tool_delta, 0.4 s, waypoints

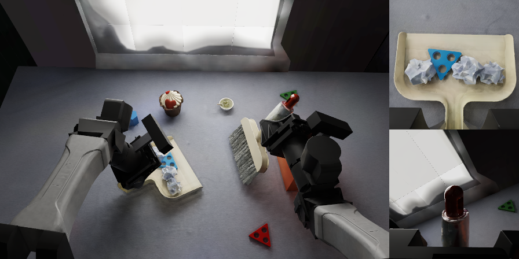R 169 637 414, -16 14 98, 85 52 6, 31. L -146 741 321, 35 92 14, 49 -5 -87, 22. Camera 771, 0 84 54, 100 0 0

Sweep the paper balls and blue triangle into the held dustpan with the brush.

R479483457491517544469 L485475492508510509478
